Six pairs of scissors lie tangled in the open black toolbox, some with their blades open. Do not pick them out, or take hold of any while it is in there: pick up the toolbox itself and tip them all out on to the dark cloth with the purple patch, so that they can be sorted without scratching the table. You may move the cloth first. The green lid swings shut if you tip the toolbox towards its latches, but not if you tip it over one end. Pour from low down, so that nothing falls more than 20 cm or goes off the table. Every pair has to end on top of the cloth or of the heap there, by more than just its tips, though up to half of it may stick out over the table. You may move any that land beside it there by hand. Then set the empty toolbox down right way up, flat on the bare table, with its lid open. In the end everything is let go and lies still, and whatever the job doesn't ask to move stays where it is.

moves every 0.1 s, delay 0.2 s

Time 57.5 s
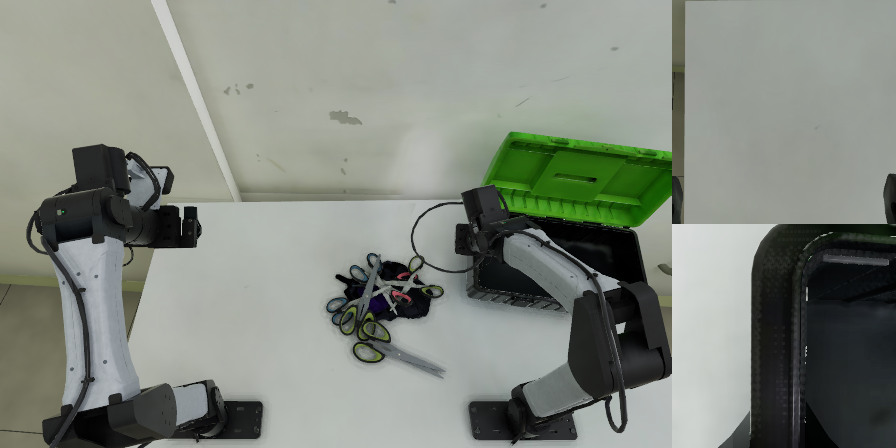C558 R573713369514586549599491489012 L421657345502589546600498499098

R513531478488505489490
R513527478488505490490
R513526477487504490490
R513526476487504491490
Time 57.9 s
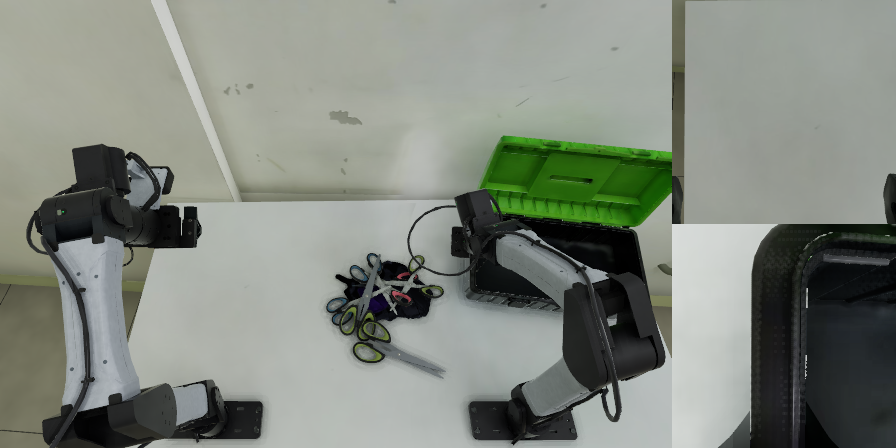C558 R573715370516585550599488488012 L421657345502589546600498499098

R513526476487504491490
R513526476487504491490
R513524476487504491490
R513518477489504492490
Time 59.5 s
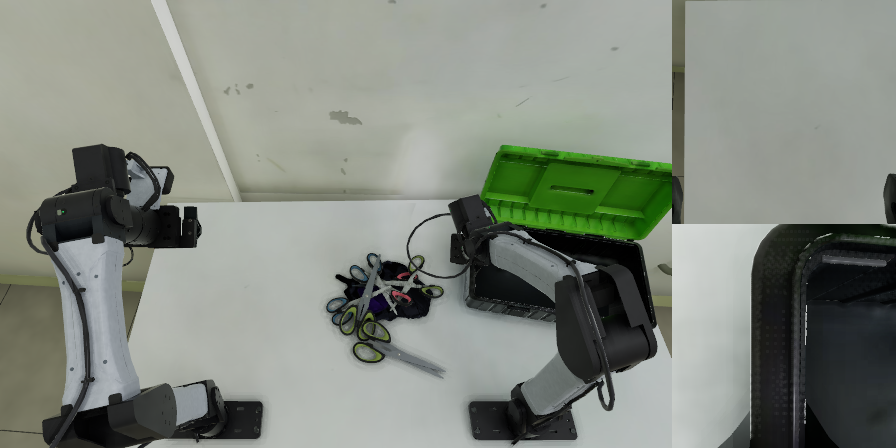C558 R575720366523587542597482484012 L421657345502589546600498499098

R501502498
hold
hold
R500500501500499500540
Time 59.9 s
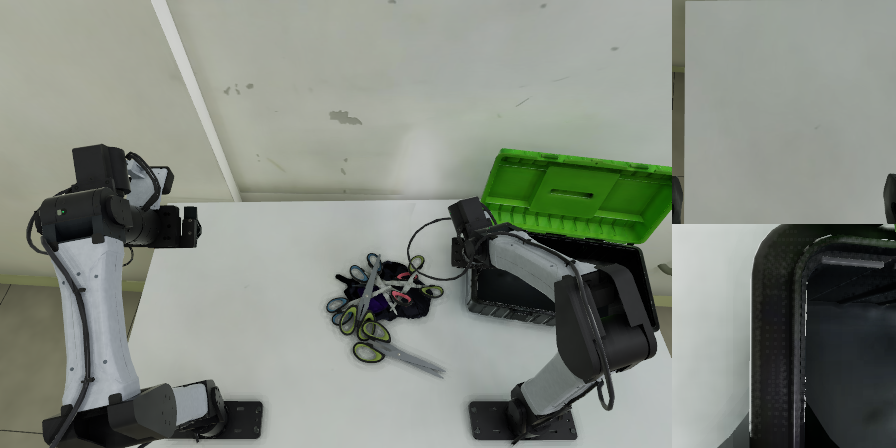C558 R576721364525588540597480486012 L421657345502589546600498499098

R500500501500499500540
R496500502500499502529
R488500504500499507500
R487501504501500509500
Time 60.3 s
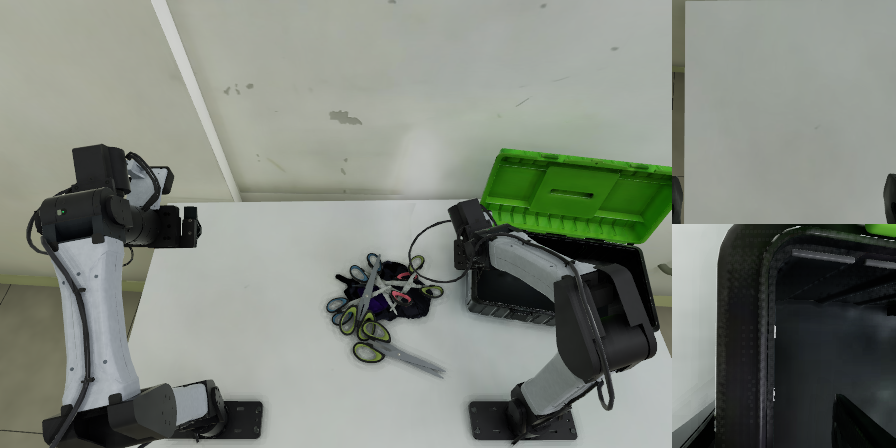C558 R579721363531586539595472487051 L421657345502589546600498499098

R487500504501500509500
R488499504501500508500
R487492501501500507500
R488484499502500505500
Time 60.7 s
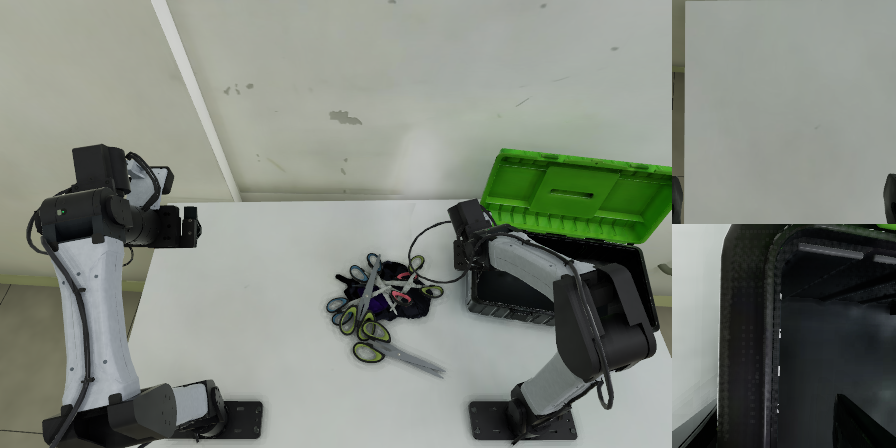C558 R578722363528588539596475488051 L421657345502589546600498499098

R488471491501501503500
R486460484
R477448480495507506505
R471445477489513510505
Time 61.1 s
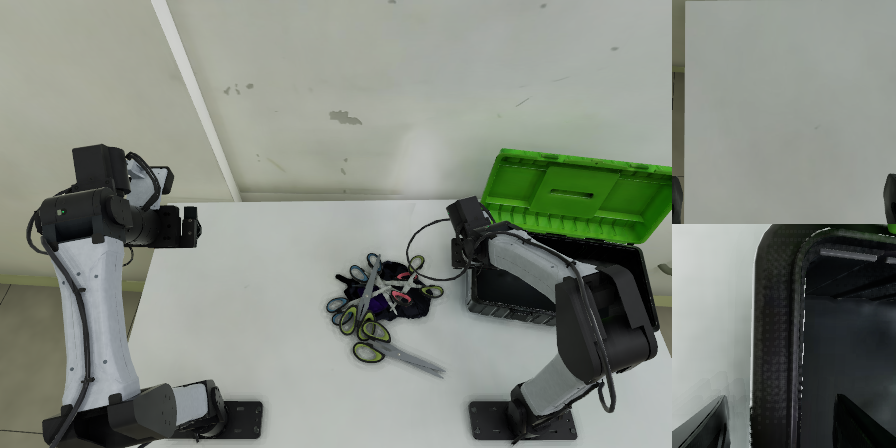C558 R575717362526589539597477488051 L421657345502589546600498499098

R459456479481521515500
R451474477473526518500
R449494475469526518500
R450501473470526518500
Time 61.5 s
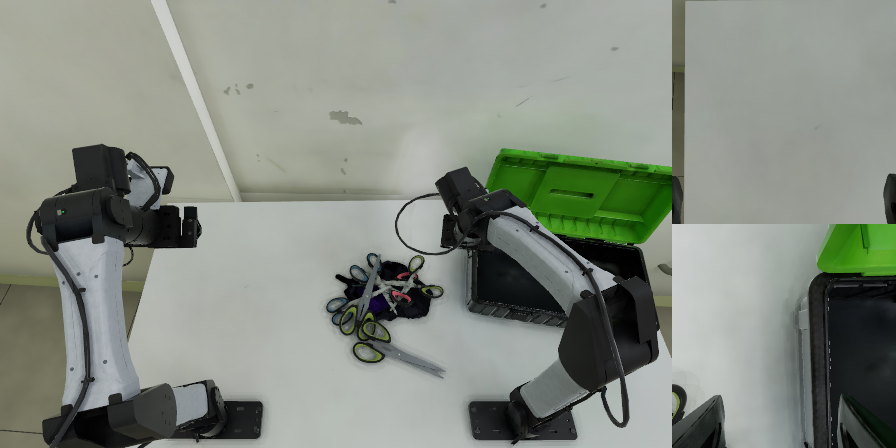C558 R558698365514595528596493473055 L421657345502589546600498499098

R457506473476521515500
R460510477482517512500
R474519480487511507500
R485526485491507503500
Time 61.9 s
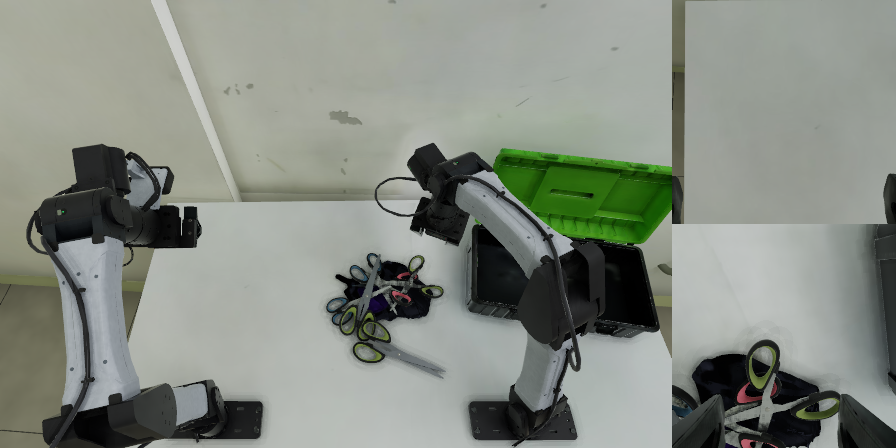C558 R544700362502600508590502456055 L421657345502589546600498499098

R495524489494504501500
R499522492496503500500
R499514495497501500500
R499509496
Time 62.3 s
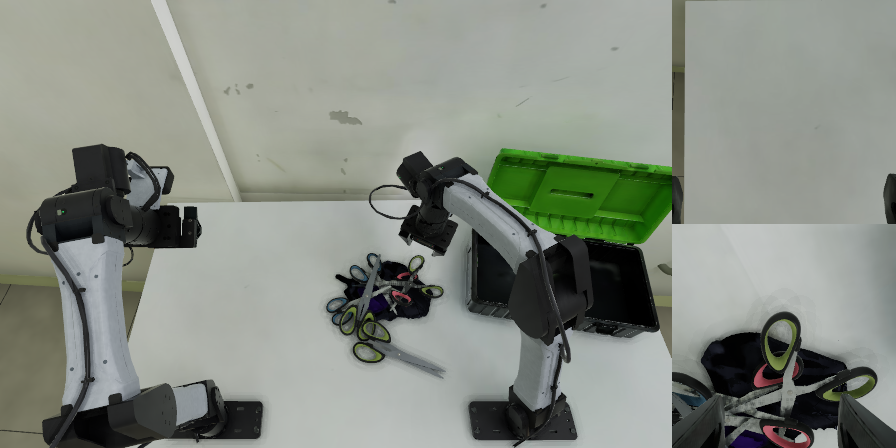C558 R542705360500600503588501452055 L421657345502589546600498499098

R499506495
R500506494
R500506494
R501506493497500499500
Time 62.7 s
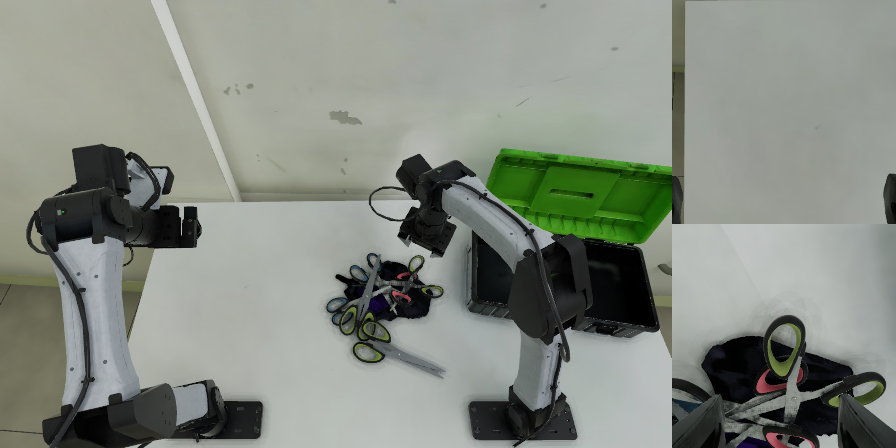C558 R541706360500600504587502451055 L421657345502589546600498499098

R501505493
R501504495
R500501497
R500500498
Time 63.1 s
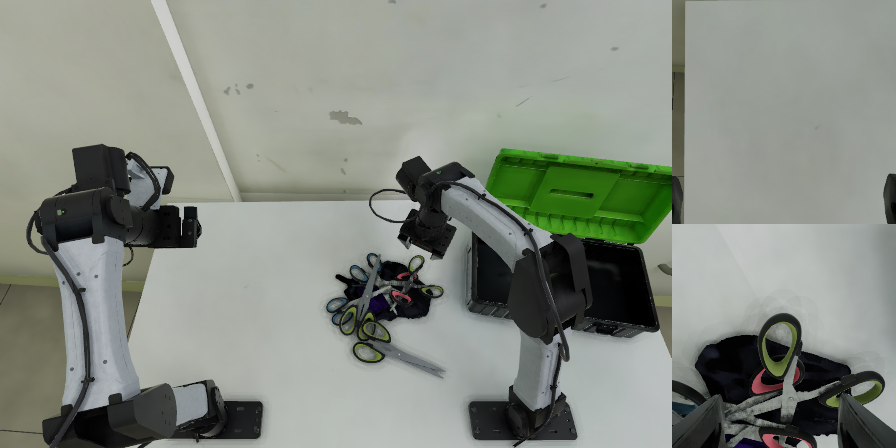C558 R542707359500600502587501451055 L421657345502589546600498499098

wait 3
R501507500499500500494
R501513501499500500494
R501523504
R500528509
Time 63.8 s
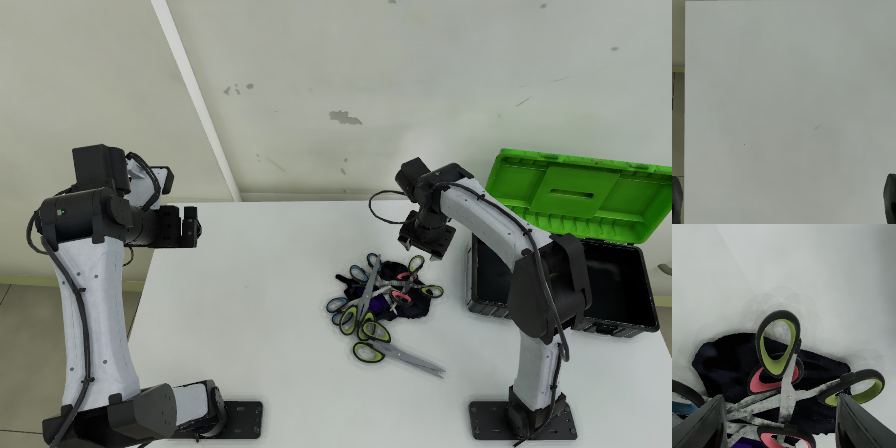C558 R542709358501600500587499451050 L421657345502589546600498499098

R499526511
R499521512504500502500
R498516512504500502500
R498513511504500502500
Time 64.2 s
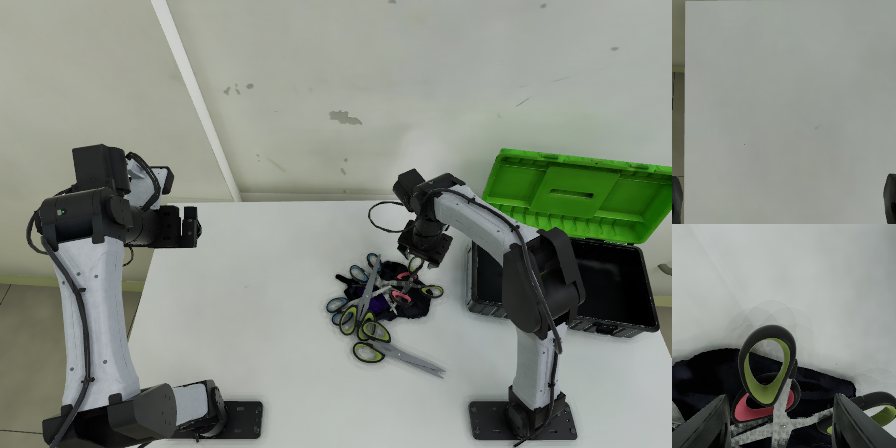C558 R542718358502600497587497451050 L421657345502589546600498499098

R498513510504500502500
R500514508503500501500
R500514508503500501500
R500513509503500501500
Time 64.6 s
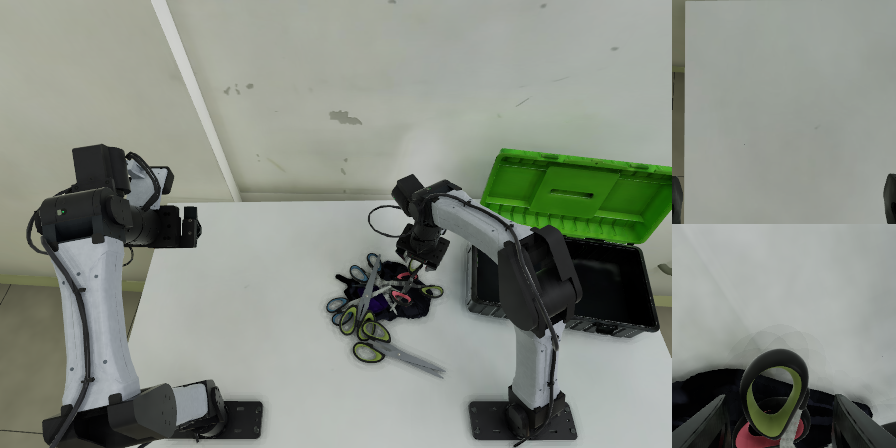C558 R542722358501600499587498451050 L421657345502589546600498499098

R500508508503500501500
R500504508503500501500
R500500508
R501500507
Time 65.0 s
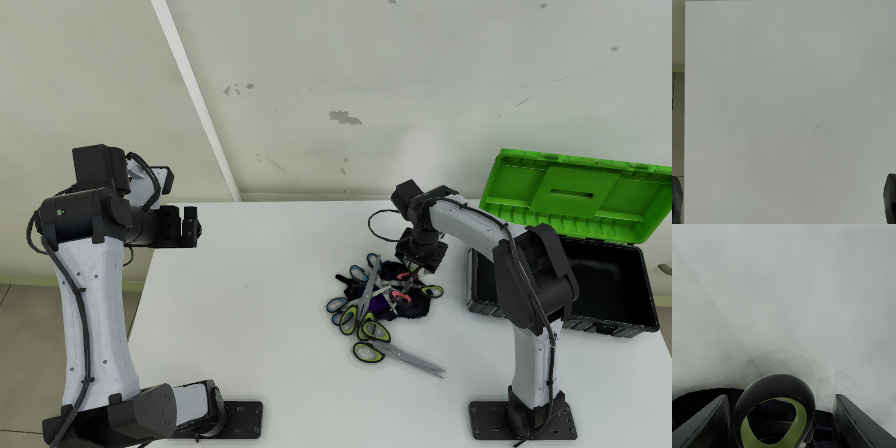C558 R541726359501600499587499451050 L421657345502589546600498499098

R502500506502500501460
R502500506502500501460
R501500504501500500468
R501500504501500500470
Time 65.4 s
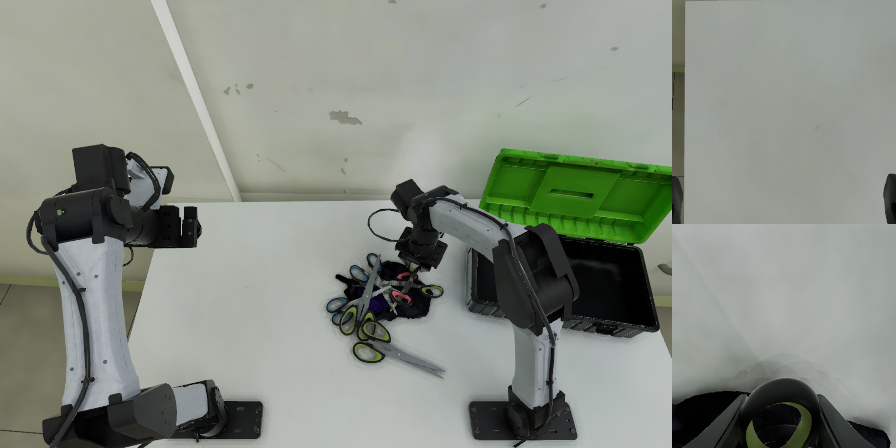C558 R541726359500600500587500451031 L421657345502589546600498499098

R501500504501500500470
R501499504501500500470
R501499504
R501500503
R501500502
R500499502
R500499502
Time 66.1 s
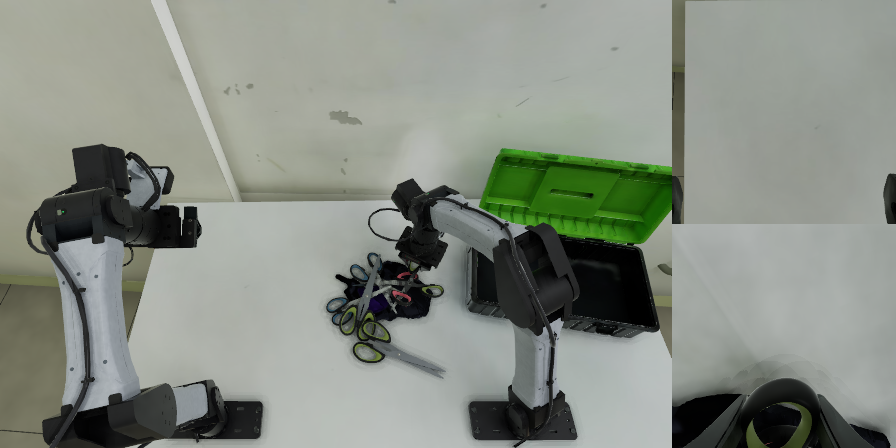C558 R541726360500600501587500451031 L421657345502589546600498499098

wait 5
R500498497
R500496494
R500496489
R500496483
R500496480
R501496478
R500496480
R499496483
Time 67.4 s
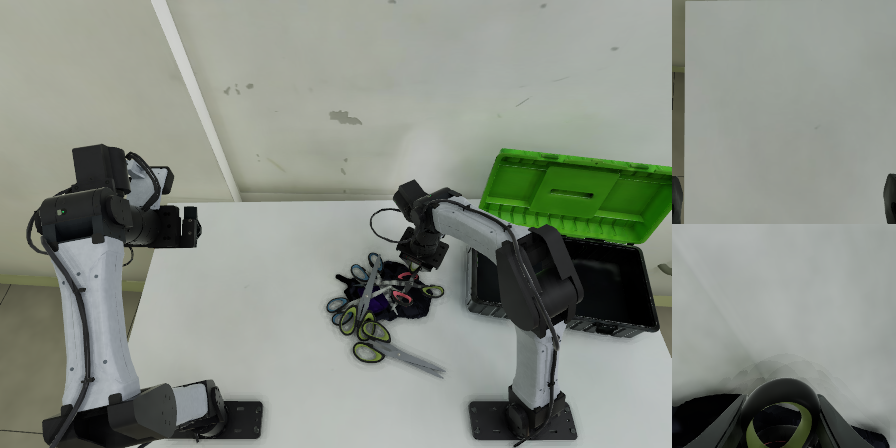C558 R542726359499600502587502451031 L421657345502589546600498499098

R499496485
R499496486
R499496486
R499496486
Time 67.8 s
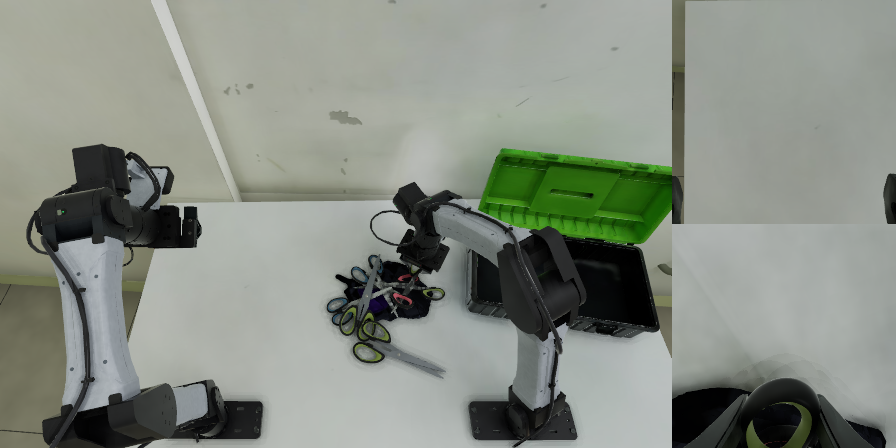C558 R542726358500600503587501451031 L421657345502589546600498499098

R499496488
R499497491
R500497494
R500498496
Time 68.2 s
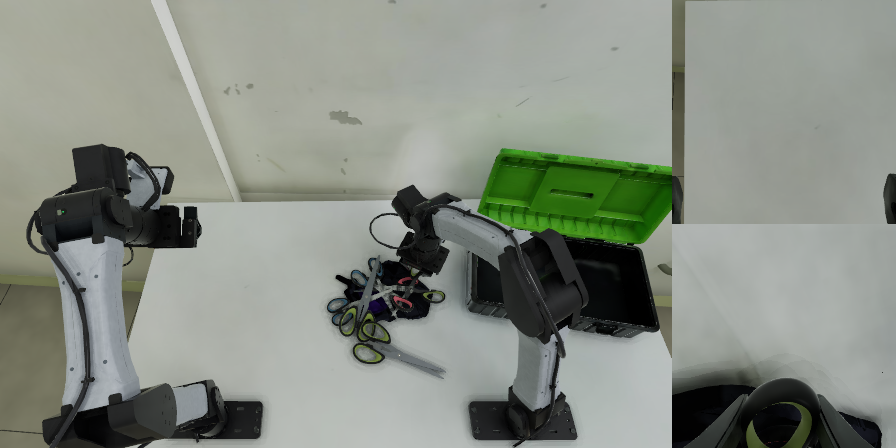C558 R542725356501600502587500451031 L421657345502589546600498499098

R500498498
R499498499
R498498500
R498498501
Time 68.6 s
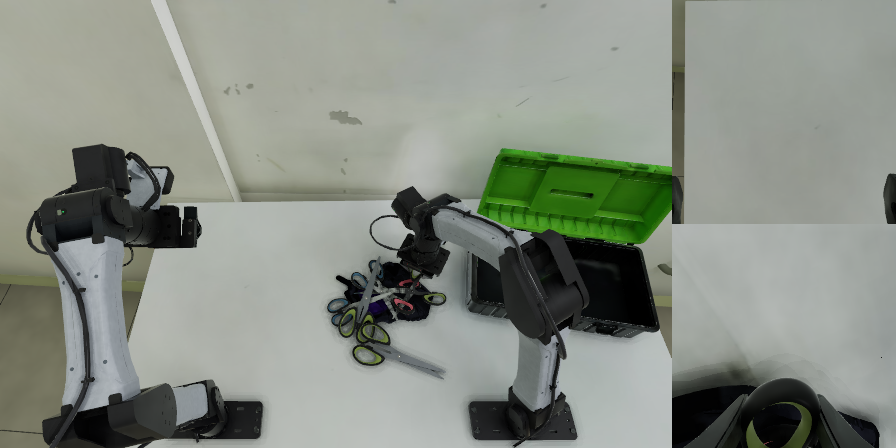C558 R542725355502600501587499451031 L421657345502589546600498499098

R498498501
R499498502
R499499502
R499499502
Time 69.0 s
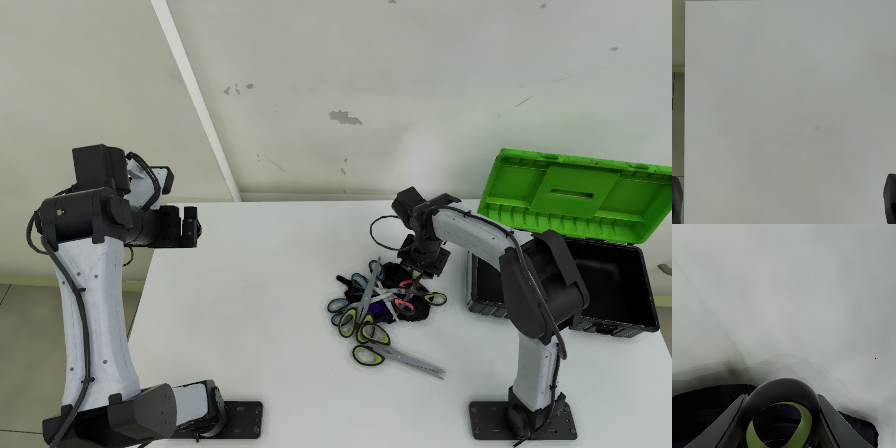C558 R542725354502600501587499451031 L421657345502589546600498499098

R499499502
R499499502
R499499502
R499499501
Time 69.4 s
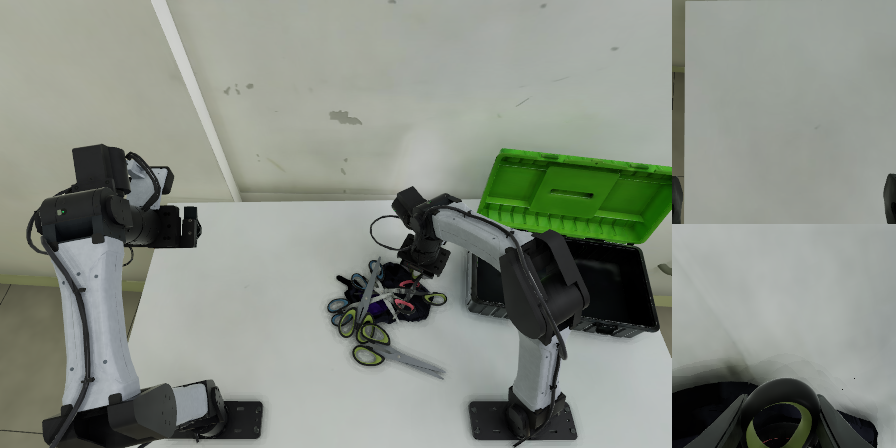C558 R542725354502600501587499451031 L421657345502589546600498499098

R499499501
hold
hold
hold
hold
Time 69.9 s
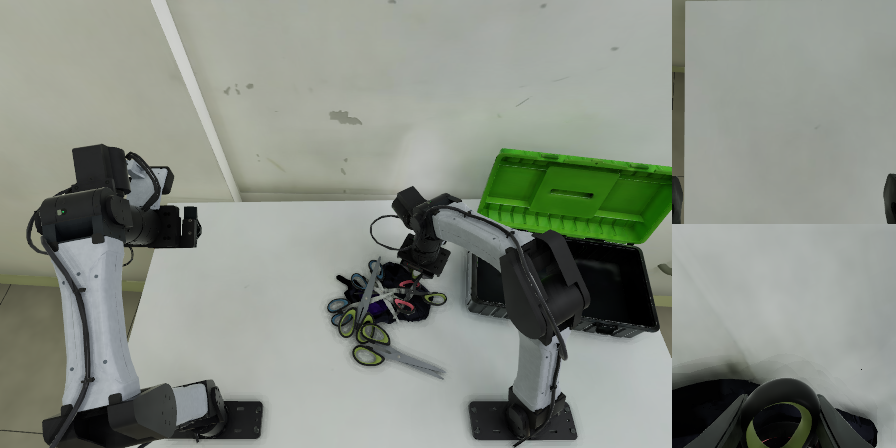C558 R542725354501600501587499451031 L421657345502589546600498499098

hold
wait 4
R499500501501500500520
R499500501501500500520
R500501501501500500518
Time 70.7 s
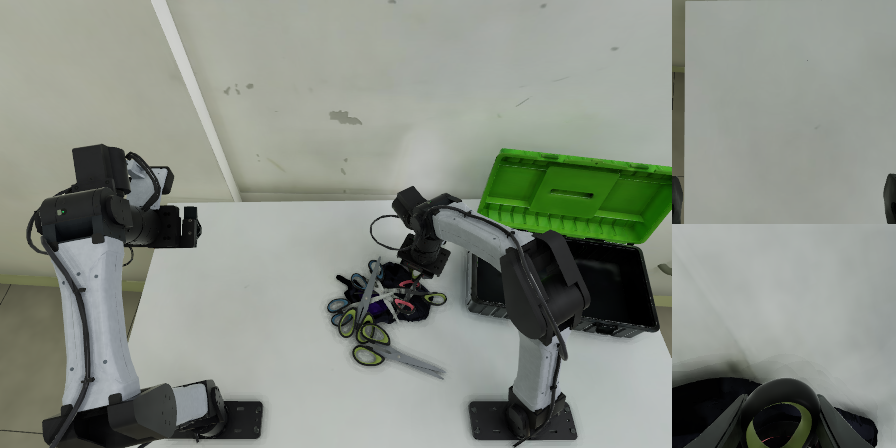C558 R542725354501600501587499451031 L421657345502589546600498499098

R501503501
R502504500
R503504499
R503496499
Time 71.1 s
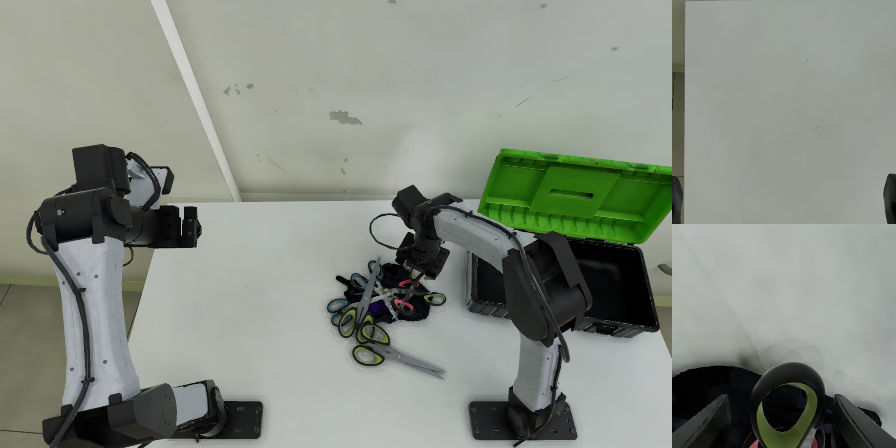C558 R541724355499600502587502451049 L421657345502589546600498499098

R503488498
R498475495
R492461493
R480463488500487499508
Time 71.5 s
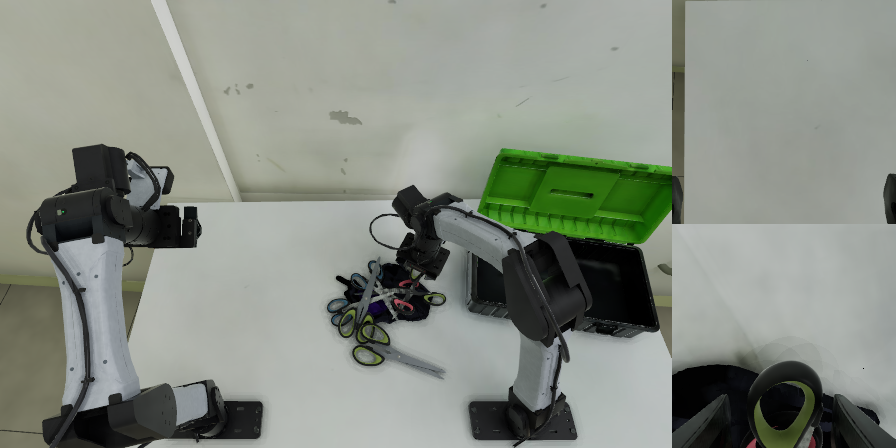C558 R541721354500600501587501451049 L421657345502589546600498499098

R473472482500474499508
R473487478498462498505
R476496479498454497500
R479498484499451498500
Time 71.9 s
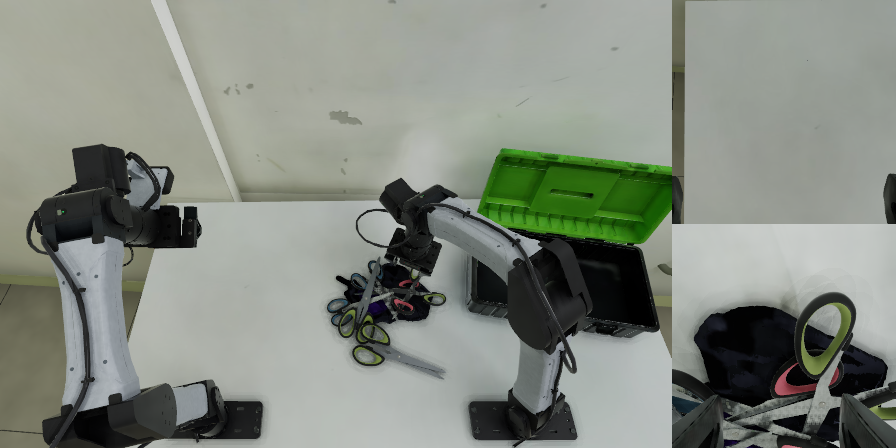C558 R532713350498600503595502469057 L421657345502589546600498499098

R479499488499449498500
R479501489499447498500
R479503490499446498500
R480506489499446497500
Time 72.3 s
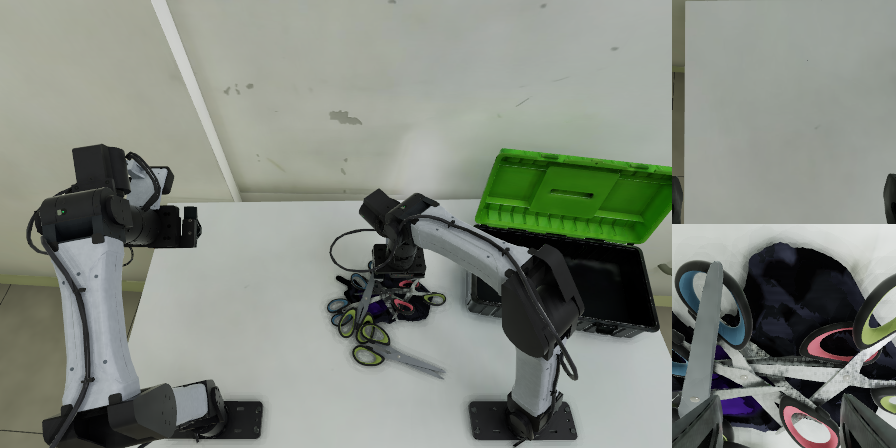C558 R524711345497600503599503516057 L421657345502589546600498499098

R481508489499446496500
R480507489499445497500
R479506490499445497500
R479506489499445497500
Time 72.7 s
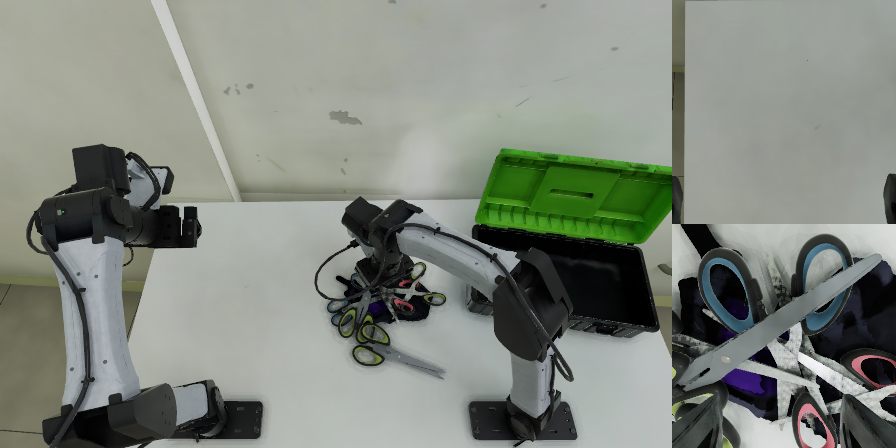C558 R517711342496600502578502563057 L421657345502589546600498499098

R478507489499445497500
R476507487499446497500
R474507486499447496500
R472507484499456497500
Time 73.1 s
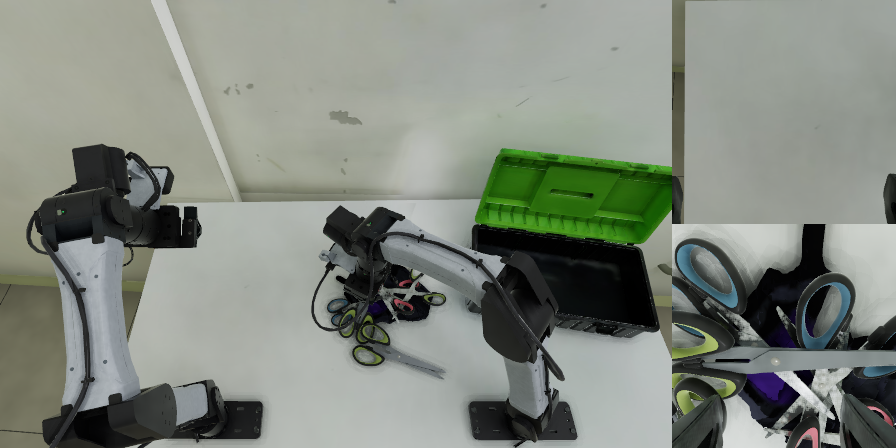C558 R509711338495600501535500594057 L421657345502589546600498499098

R471508483498464497500
R473508483498477496500
R475509485498487496500
R482509488497494496500
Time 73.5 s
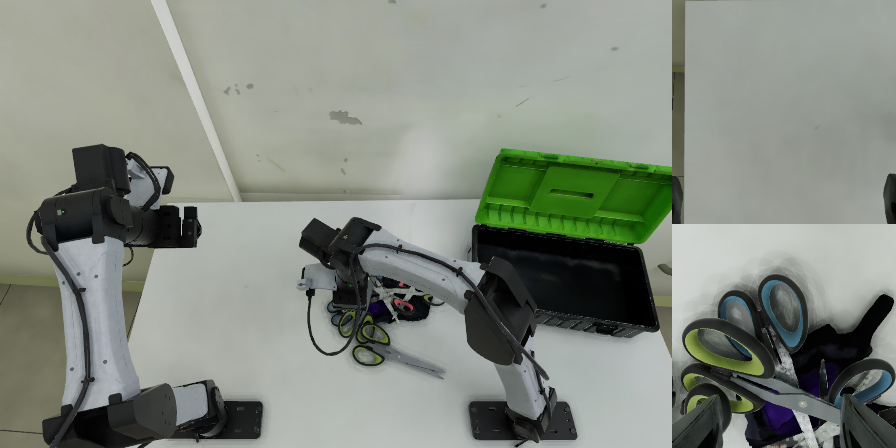C558 R499711334495600502498498600057 L421657345502589546600498499098

R489509490497497496500
R497508495497499496500
R501509497497500496500
R502509498498500497500
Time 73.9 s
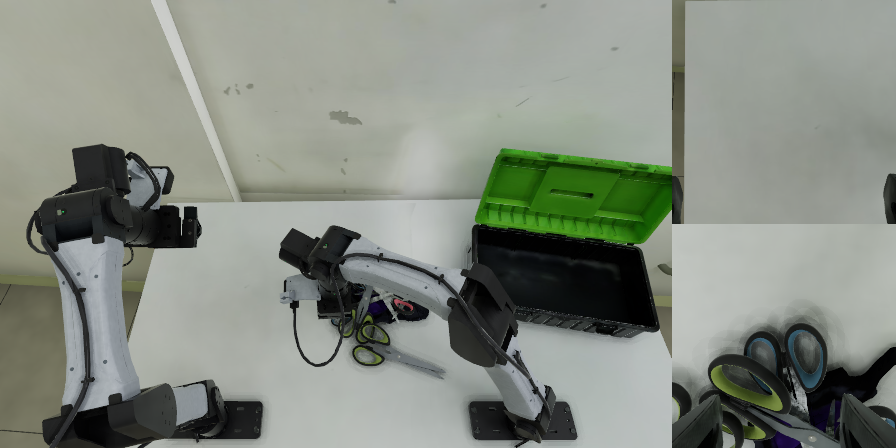C558 R493711331496600501492498600057 L421657345502589546600498499098

R501509499498500497500
R501509499498500497500
R501509499498500497500
R501508499498500497500
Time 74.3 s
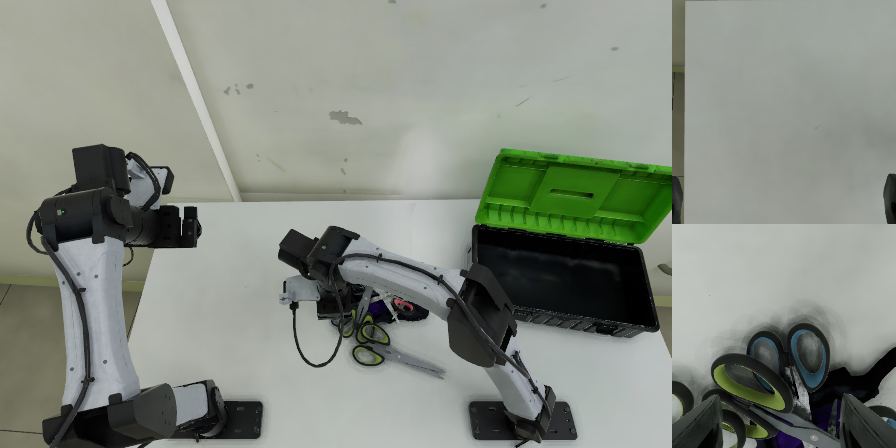C558 R493711331496600501492499600057 L421657345502589546600498499098

R501505499
hold
hold
hold
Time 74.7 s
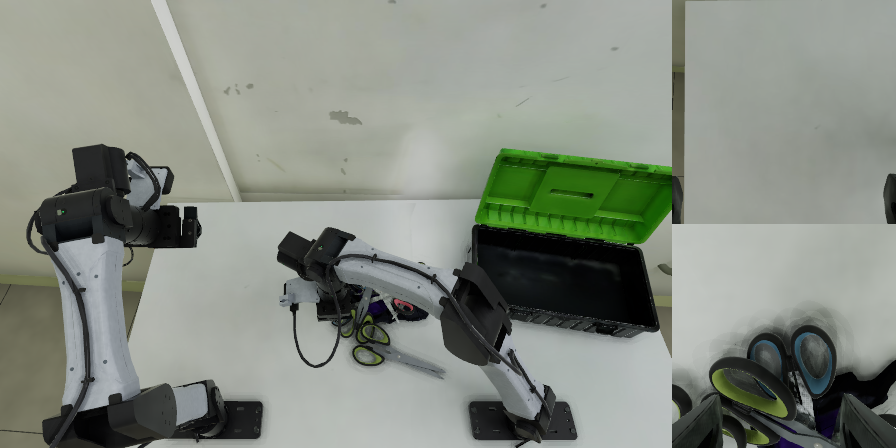C558 R493714330499600499492501600057 L421657345502589546600498499098

hold
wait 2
R499506499500502501493
R499512498500504501493
R499522496500509501500
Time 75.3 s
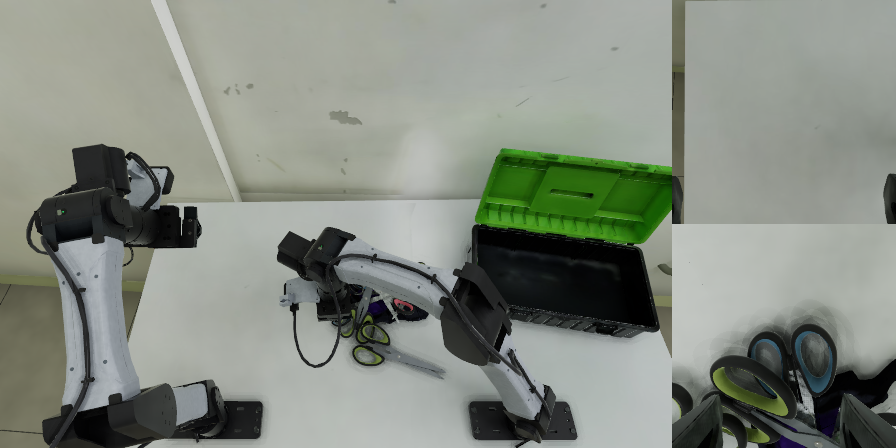C558 R493714330499600499492501600055 L421657345502589546600498499098

R499530495500512500500
R497528496500510501500
R495525498501507502500
R496523500501504502500
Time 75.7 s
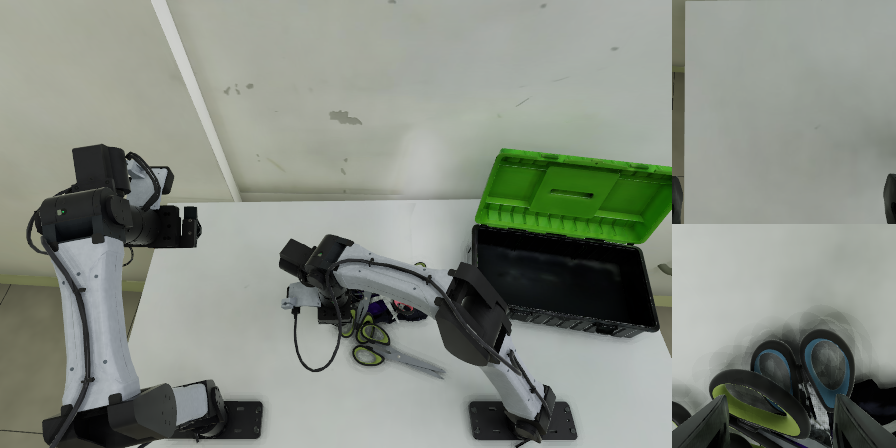C558 R494720329500600499500501600051 L421657345502589546600498499098

R497523500500503502500
R498522500
R498522499
R498521499
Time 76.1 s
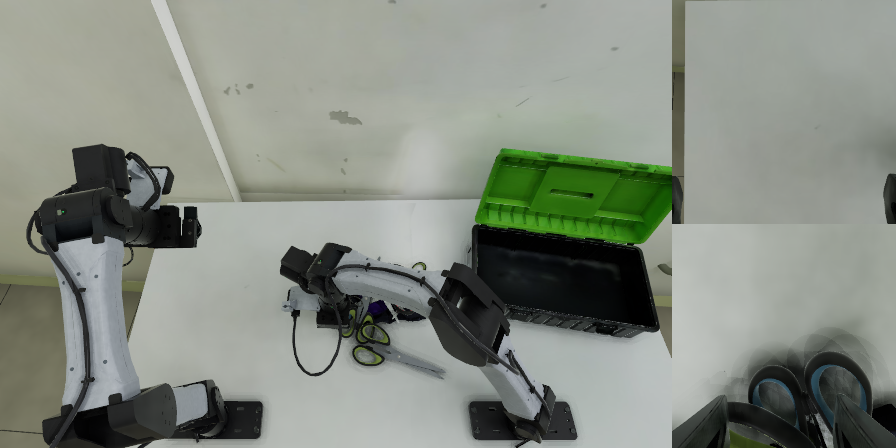C558 R494726329499600499503501600051 L421657345502589546600498499098

R499521499
R501517499
R502513499
R503510499
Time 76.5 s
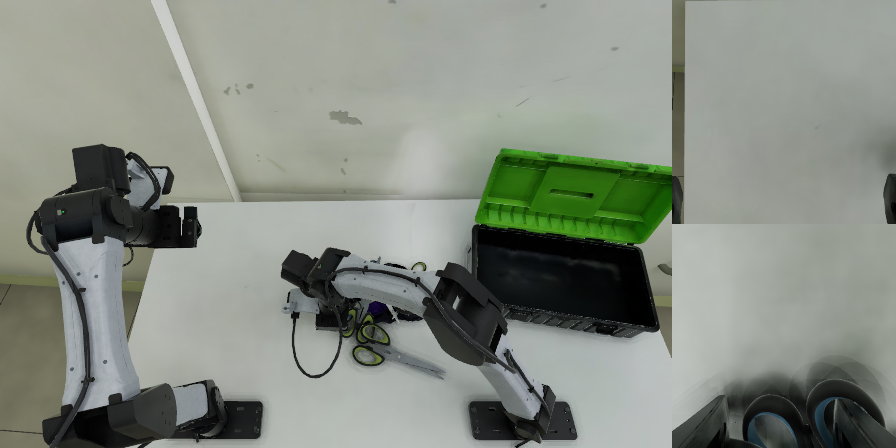C558 R492729329497600500504501600051 L421657345502589546600498499098

R503509499
R503509499500500498460
R504509499500500498460
R504509498500500498461
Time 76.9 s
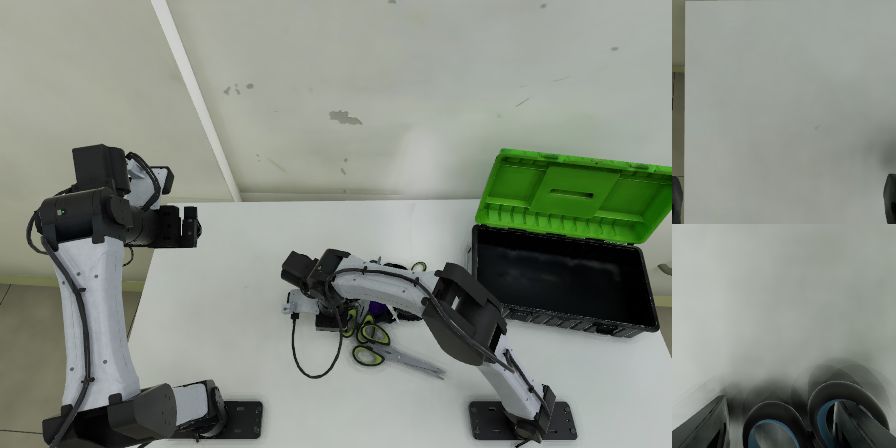C558 R492730329497600500504500600039 L421657345502589546600498499098

R504509498500500498461
R504509498500500498461
R505509498
R505509498
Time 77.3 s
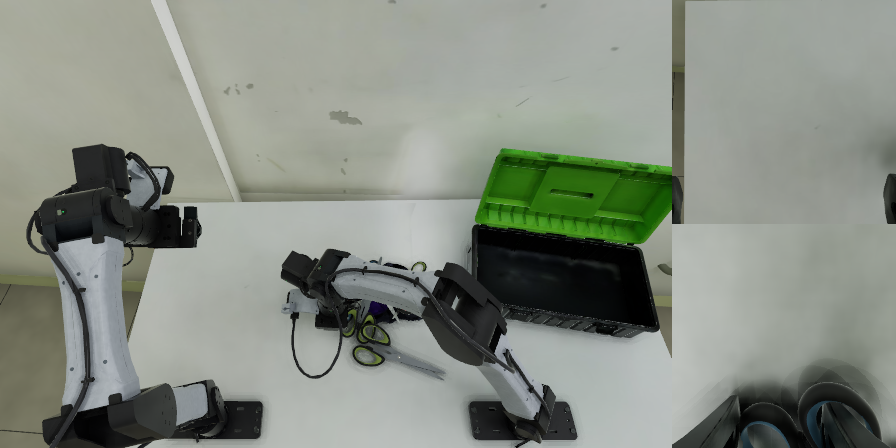C558 R492730329497600500504500600039 L421657345502589546600498499098

R505509498
R505509498
R505509498
R505509498
R505509498
R505509498
R505509498
R505509498
R505509498
R505509498
R505509498
R507506498
R510503499
R515500500
R519498502
R524497502499500497490
R528496503499500496490
R531495505499500496490
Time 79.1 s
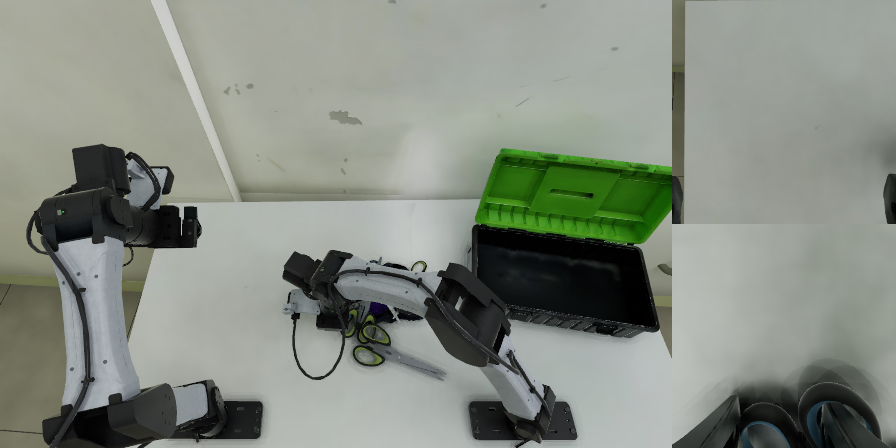C558 R493730329495600501504499600039 L421657345502589546600498499098

R532495506499500496490
R529494506499499497490
R527493507499499497490
R521493506
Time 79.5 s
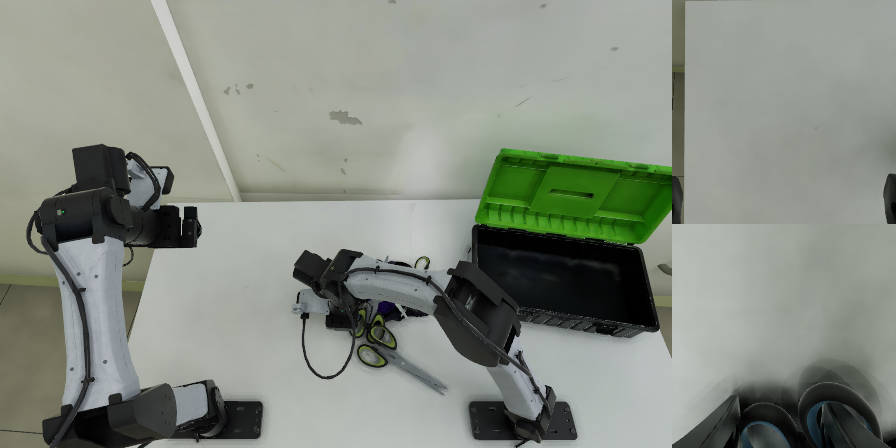C558 R499730329496600499504501600039 L421657345502589546600498499098

R516493505
R513493503
R512493503
R512493503
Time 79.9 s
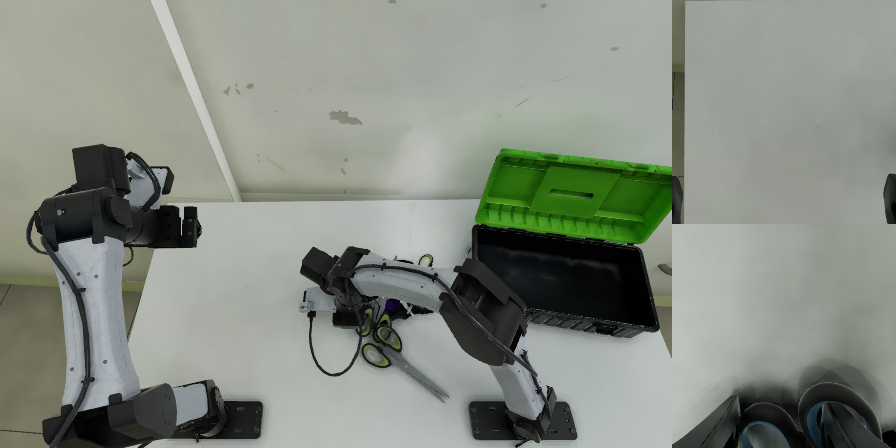C558 R501730330496600499503501600039 L421657345502589546600498499098

R512493503
R511493502
R508494502
R505494501
